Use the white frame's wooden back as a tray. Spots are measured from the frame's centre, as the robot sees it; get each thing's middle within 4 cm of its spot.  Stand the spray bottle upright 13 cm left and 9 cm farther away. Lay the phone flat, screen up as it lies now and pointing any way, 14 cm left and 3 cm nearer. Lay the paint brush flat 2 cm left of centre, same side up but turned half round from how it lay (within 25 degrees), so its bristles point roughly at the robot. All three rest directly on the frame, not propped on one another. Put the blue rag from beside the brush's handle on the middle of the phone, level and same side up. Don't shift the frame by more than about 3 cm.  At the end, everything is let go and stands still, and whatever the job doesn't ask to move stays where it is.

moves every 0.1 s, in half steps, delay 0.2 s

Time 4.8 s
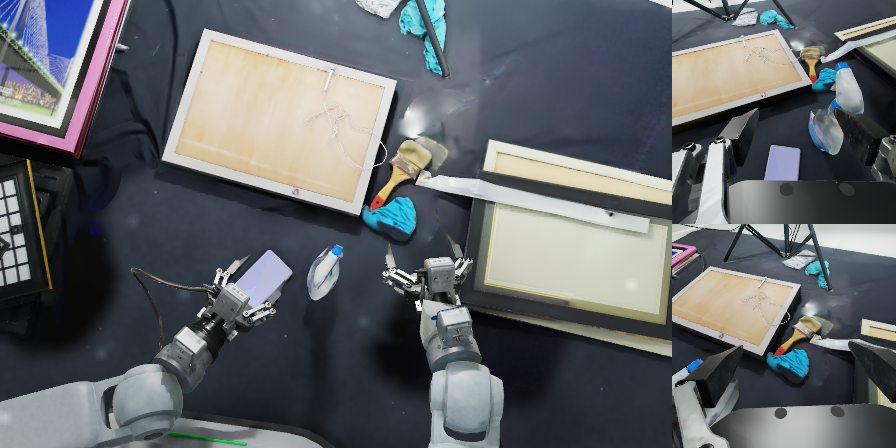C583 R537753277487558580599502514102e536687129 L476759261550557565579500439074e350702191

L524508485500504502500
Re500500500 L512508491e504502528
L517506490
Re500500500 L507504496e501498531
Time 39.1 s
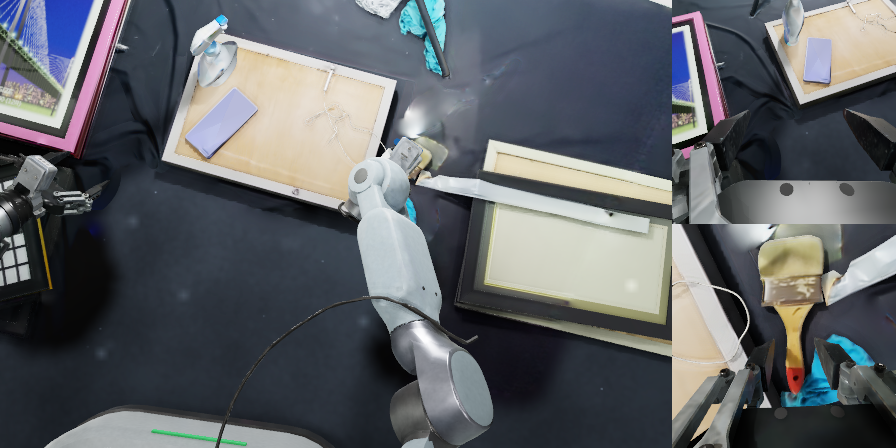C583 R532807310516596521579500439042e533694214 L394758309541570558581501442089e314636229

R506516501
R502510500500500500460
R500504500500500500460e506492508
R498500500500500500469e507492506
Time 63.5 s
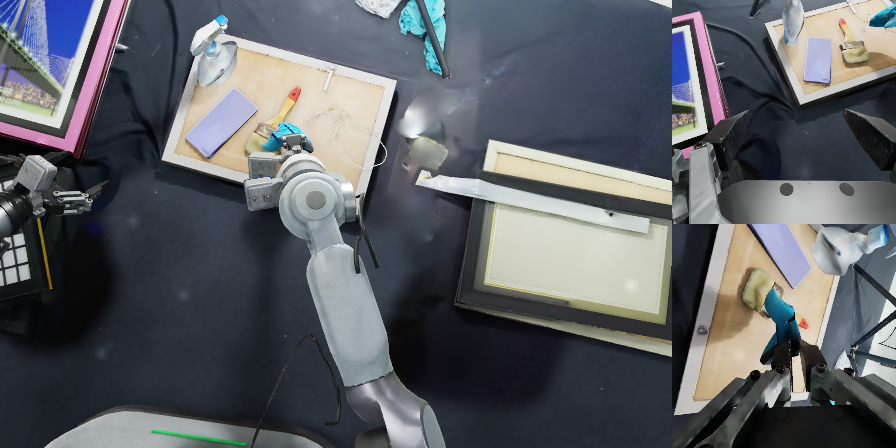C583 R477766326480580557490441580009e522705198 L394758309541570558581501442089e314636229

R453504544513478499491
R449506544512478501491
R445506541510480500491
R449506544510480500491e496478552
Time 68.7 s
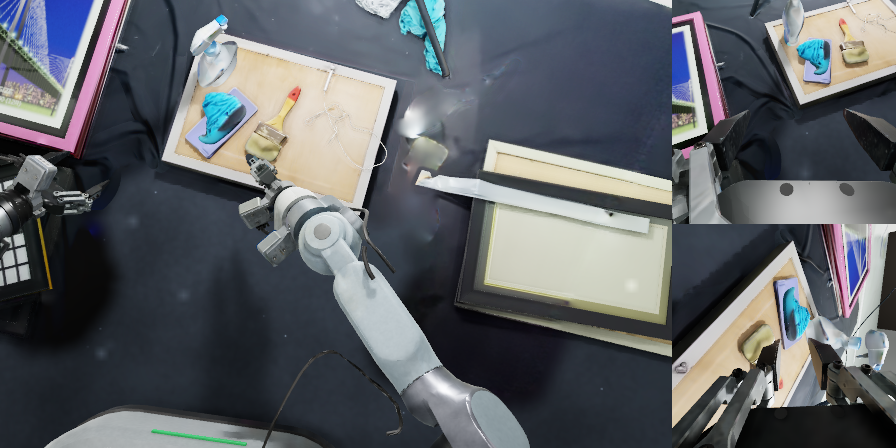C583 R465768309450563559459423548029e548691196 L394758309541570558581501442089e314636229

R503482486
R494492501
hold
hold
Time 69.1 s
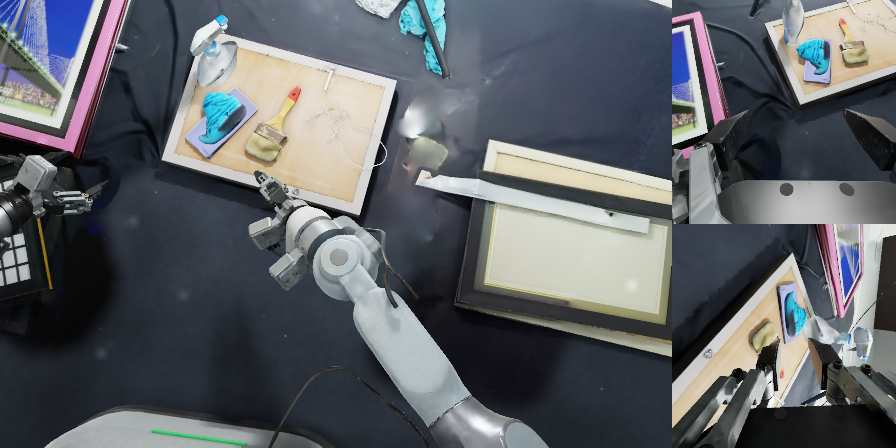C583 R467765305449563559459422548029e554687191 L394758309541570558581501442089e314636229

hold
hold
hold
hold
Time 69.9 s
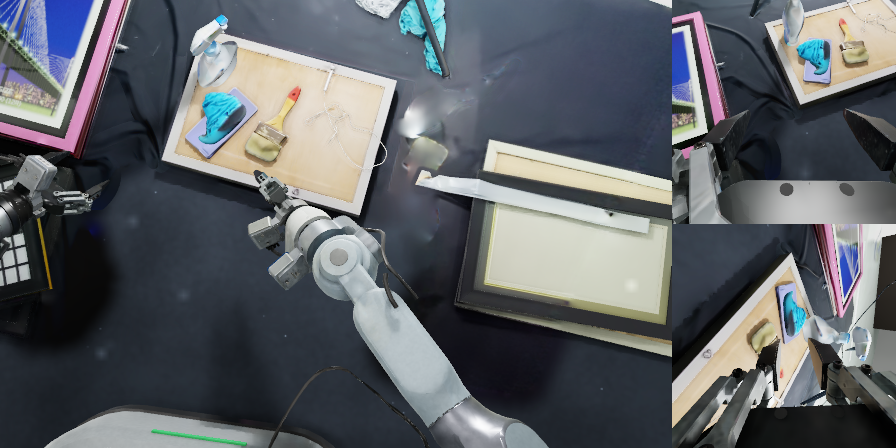C583 R466764305449563559460422548029e554687190 L394758309541570558581501442089e314636229

hold
hold
hold
hold
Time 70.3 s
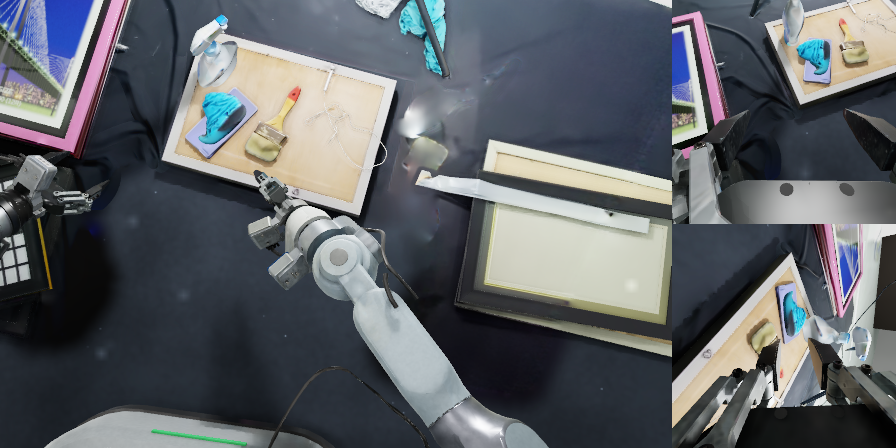C583 R466764305449563559460422548029e554687190 L394758309541570558581501442089e314636229

done
